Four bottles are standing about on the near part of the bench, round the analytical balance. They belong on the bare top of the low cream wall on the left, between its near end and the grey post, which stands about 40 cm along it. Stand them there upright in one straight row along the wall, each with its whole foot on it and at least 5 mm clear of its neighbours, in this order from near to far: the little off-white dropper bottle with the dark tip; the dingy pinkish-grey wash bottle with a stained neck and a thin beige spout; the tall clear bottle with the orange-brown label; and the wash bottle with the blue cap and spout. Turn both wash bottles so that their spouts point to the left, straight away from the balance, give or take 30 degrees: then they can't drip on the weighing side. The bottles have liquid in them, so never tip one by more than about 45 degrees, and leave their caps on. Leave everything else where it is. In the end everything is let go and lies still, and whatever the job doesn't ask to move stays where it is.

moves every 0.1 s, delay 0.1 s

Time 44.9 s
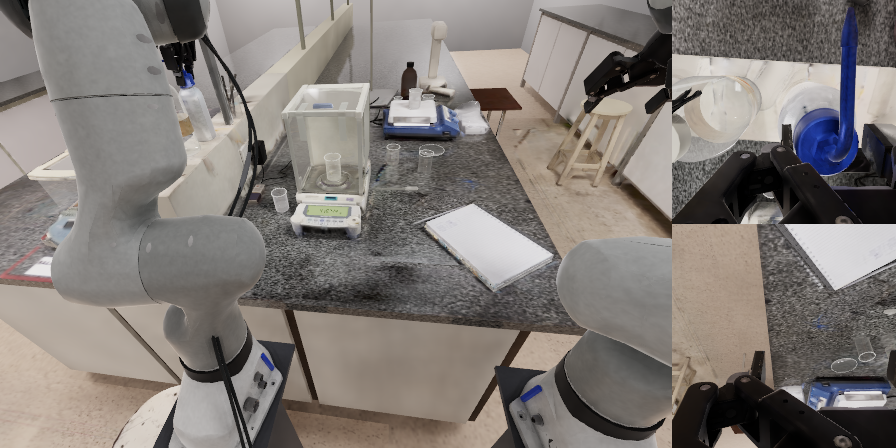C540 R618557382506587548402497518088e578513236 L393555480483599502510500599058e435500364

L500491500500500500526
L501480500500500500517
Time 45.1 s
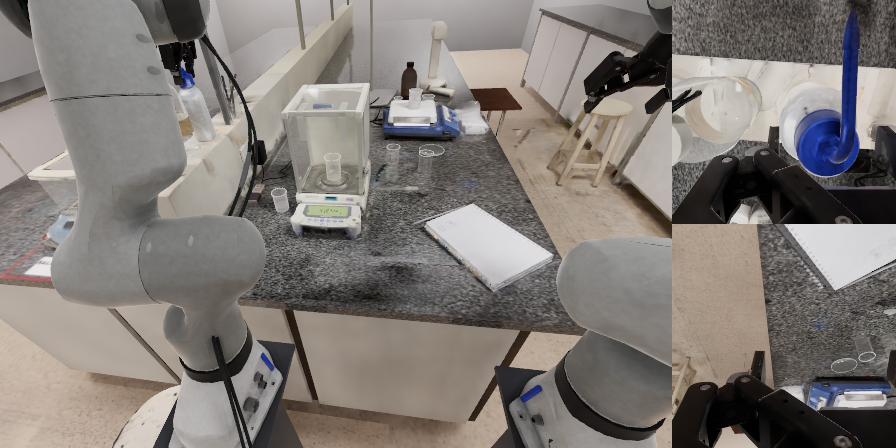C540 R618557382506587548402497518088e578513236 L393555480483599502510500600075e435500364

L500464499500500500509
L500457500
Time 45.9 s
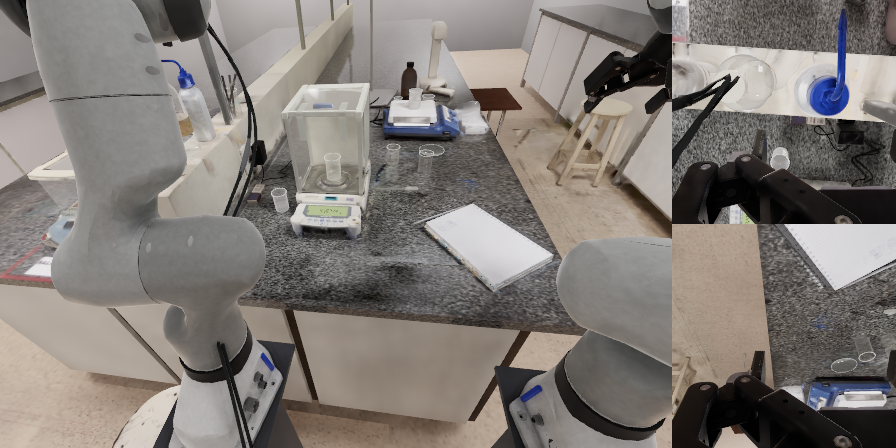C540 R618557382506587548402497518088e578513236 L400531473483599502510500600088e436498361

L523502476
L516502483
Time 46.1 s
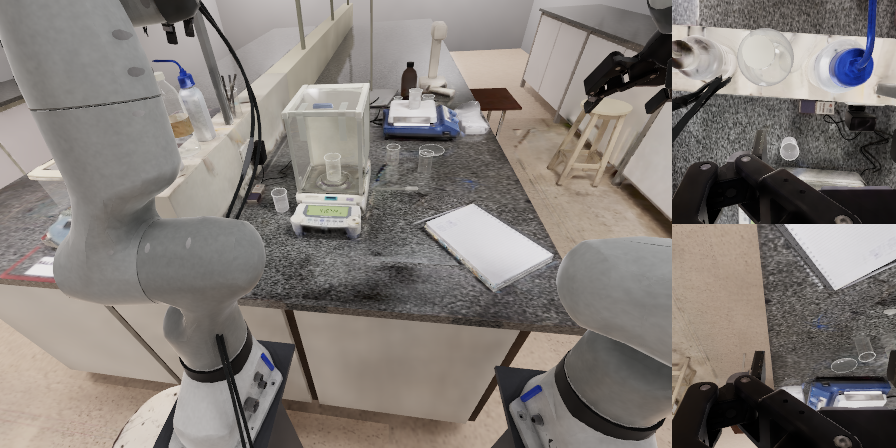C540 R618557382506587548402497518088e578513236 L406530467483599502510500599088e438494352

L506501493
L501502498
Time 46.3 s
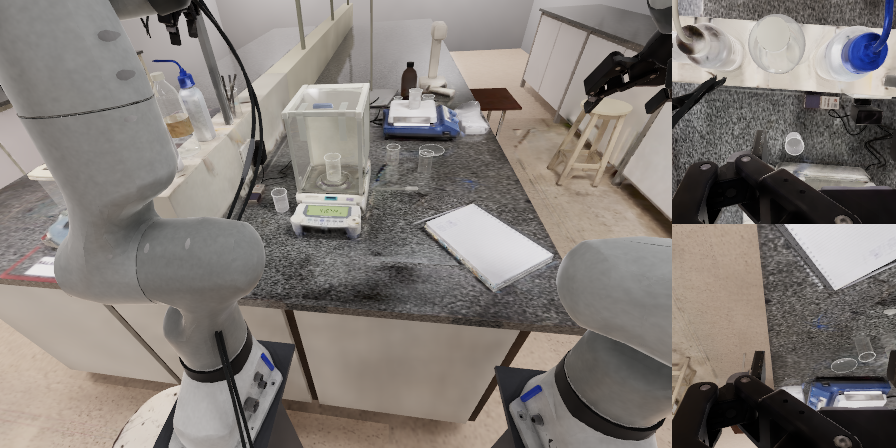C540 R618557382506587548402497518088e578513236 L409530464483598502510500599088e439492348

L499501501
hold
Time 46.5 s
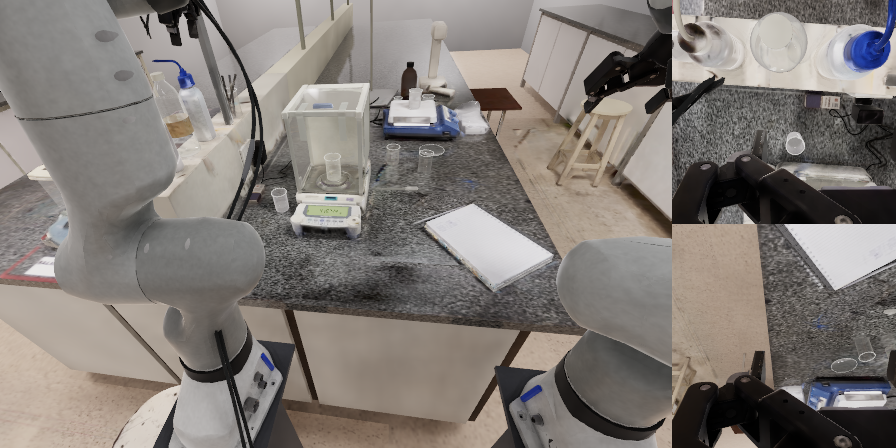C540 R618557382506587548402497518088e578513236 L409531463483598502510500600088e439491348

hold
hold
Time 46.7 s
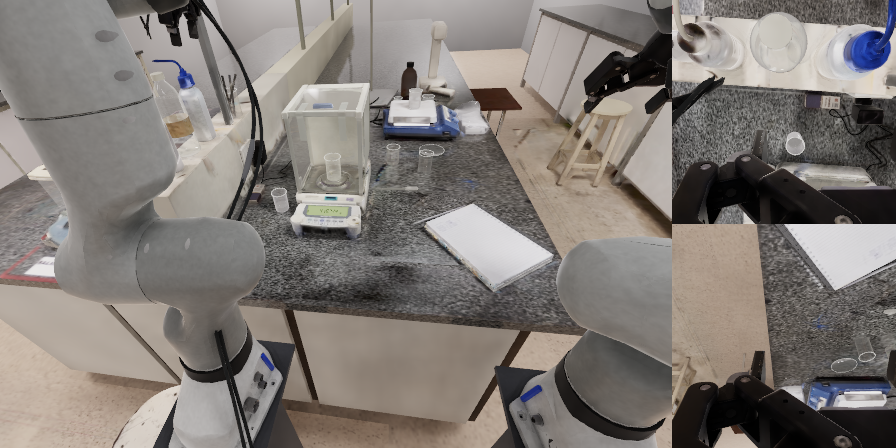C540 R618557382506587548402497518088e578513236 L409531463483598502510500600088e439491348

hold
hold
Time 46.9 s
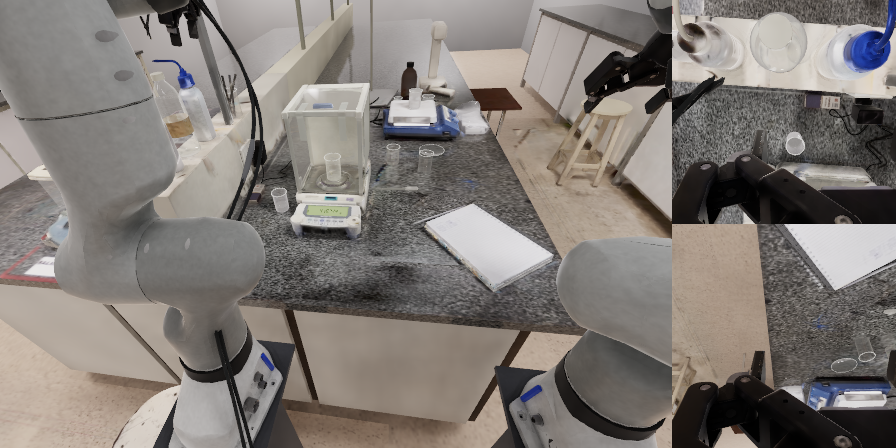C540 R618557382506587548402497518088e578513236 L409531463483598502510500600088e439491348

hold
hold
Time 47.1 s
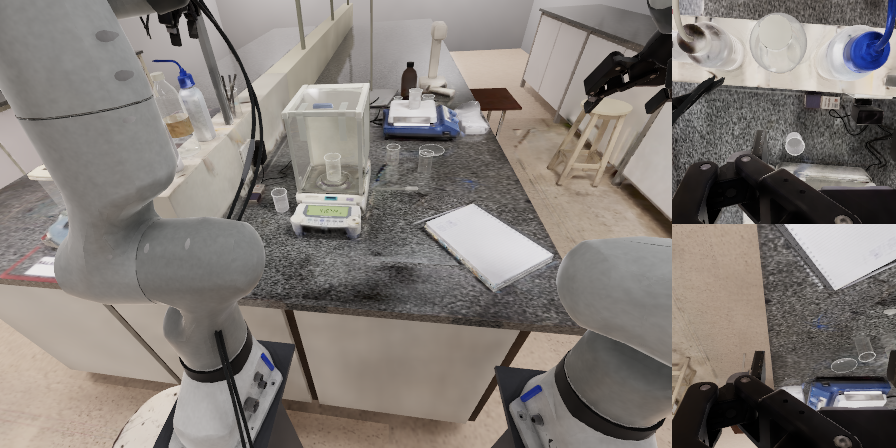C540 R618557382506587548402497518088e578513236 L409531463483598502510500600088e439492348

hold
hold
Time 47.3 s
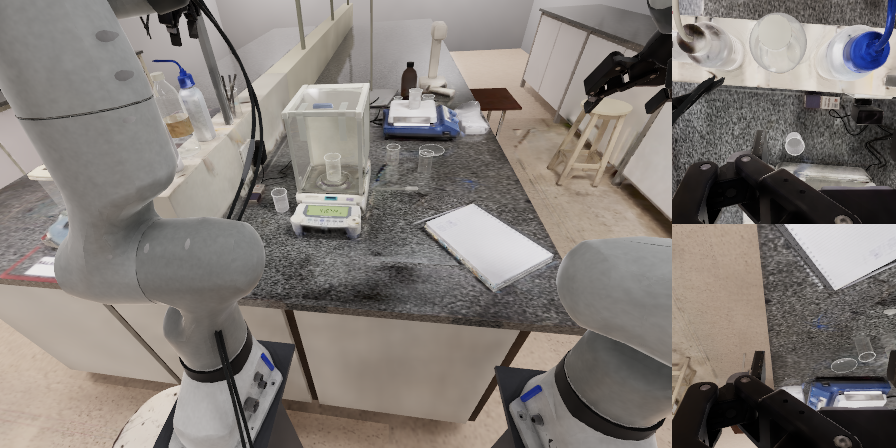C540 R618557382506587548402497518088e578513236 L409531464483598502510500600088e439492348

hold
hold
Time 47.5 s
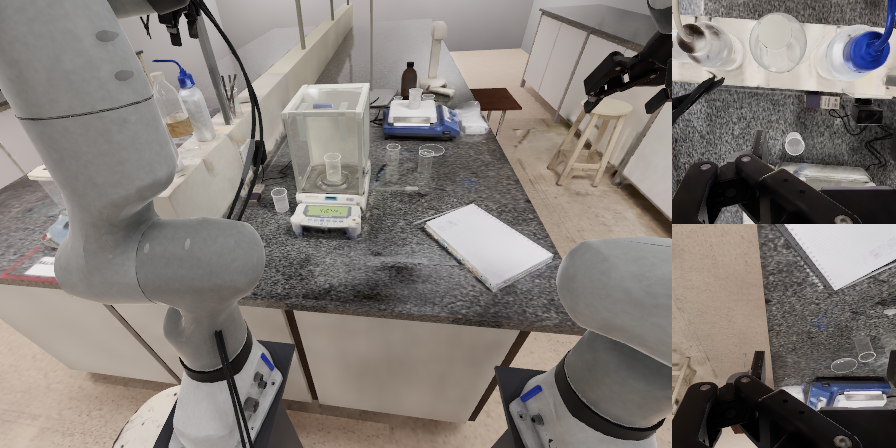C540 R618557382506587548402497518088e578513236 L409531464483598502510500600088e439492348

hold
hold
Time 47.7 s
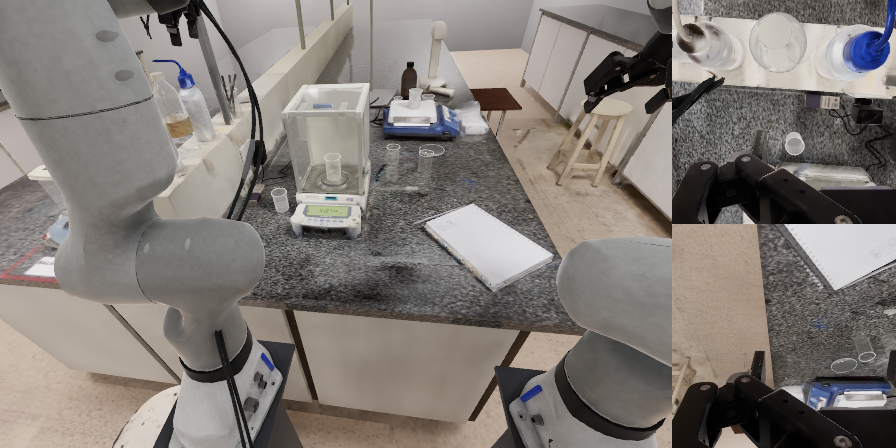C540 R618557382506587548402497518088e578513236 L409531464483598502510500600088e439492348

done
